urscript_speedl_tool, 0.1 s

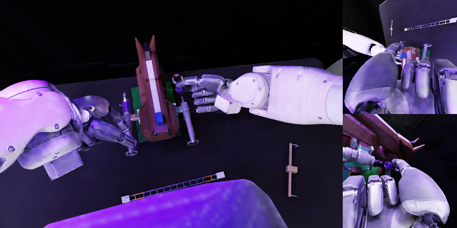R 21 646 383, -100 -1 7, 1 -100 -3, 16, tips -45 -80 192, -43 -106 197, -27 -77 97, -7 -80 92, 12 -87 82. L -79 535 189, 63 72 -30, -44 65 63, 18, tips -45 78 187, -44 111 193, -27 81 96, -7 82 90, 12 88 79. Camera 798, 0 91 42, 100 0 0

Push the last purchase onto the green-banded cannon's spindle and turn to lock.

speedl(in_tool([0.000, 0.000, 0.000, 0.00, 0.00, 0.00]), a=5) # right
rq_move(255) # right
set_thumb([0.000, 0.000, 0.000]) # right
set_index([0.000, 0.000, 0.000]) # right
set_middle([0.000, 0.000, 0.000]) # right
set_ring([0.000, 0.000, 0.000]) # right
set_little([0.000, 0.000, 0.000]) # right
speedl(in_tool([0.001, -0.004, 0.042, 0.47, -0.46, -0.22]), a=5) # left
rq_move(211) # left
set_thumb([0.000, 0.000, 0.000]) # left
set_index([0.000, 0.000, 0.000]) # left
set_middle([0.000, 0.000, 0.000]) # left
set_ring([0.000, 0.000, 0.000]) # left
set_little([0.000, 0.000, 0.000]) # left
